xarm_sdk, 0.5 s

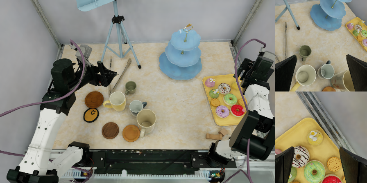R 366 -500 164, 69 -47 -55, -55 -83 1, 79. L 290 165 325, 75 -62 -25, -52 -77 37, 89. Camera -160 12 950, 49 4 -87, 1 -100 -4
right.set_servo_cartesian([366.4, -499.5, 163.9, 179.3, -56.7, -33.1])
right.set_gripper_position(747)
left.set_servo_cartesian([290.3, 164.7, 325.3, 124.1, -63.8, 19.2])
left.set_gripper_position(845)

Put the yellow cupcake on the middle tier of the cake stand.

right.set_servo_cartesian([400.7, -515.6, 142.3, 178.9, -60.3, -56.0])
right.set_gripper_position(742)
left.set_servo_cartesian([290.3, 164.7, 325.4, 124.1, -63.8, 19.2])
